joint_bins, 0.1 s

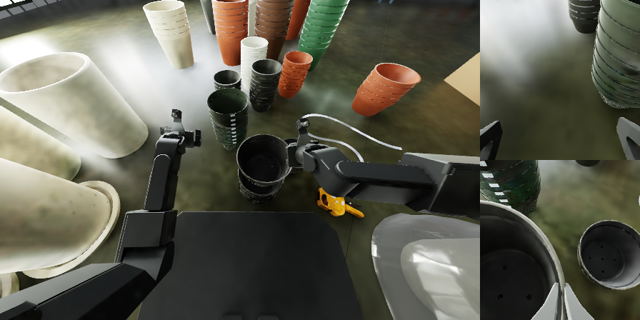R joints -45 44 87 -125 -57 -69 34, 502 -152 359, 69 16 -71, 23 -97 0, 5. L joints 8 -9 0 96 1 -1 -46, 612 263 330, 85 7 -52, 0 -99 -14, 99. Torso joints 323. Base. Camera 218 24 768, 50 1 -86, 1 -100 -1

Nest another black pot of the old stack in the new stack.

128 131 127 128 125 140 125 0 128 128 128 128 128 128 128 253 128 128 128 128
